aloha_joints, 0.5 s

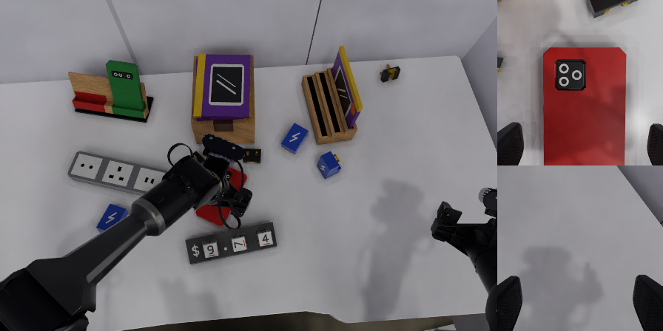R joints -26 47 -40 2 41 -4, 230 -402 185, 64 -27 -72, -39 -92 0, 79. L joints -43 116 -89 7 51 -19, 350 5 39, 24 -13 -96, -49 -87 0, 87. Camera 100 -34 799, 37 -3 -93, -7 -100 0
[-0.759, 2.028, -1.546, 0.117, 0.897, -0.332, 0.87, -0.461, 0.818, -0.691, 0.041, 0.718, -0.066, 0.79]

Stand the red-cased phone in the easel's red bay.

[-0.755, 2.076, -1.538, 0.125, 0.850, -0.340, 0.87, -0.461, 0.818, -0.691, 0.041, 0.718, -0.066, 0.80]
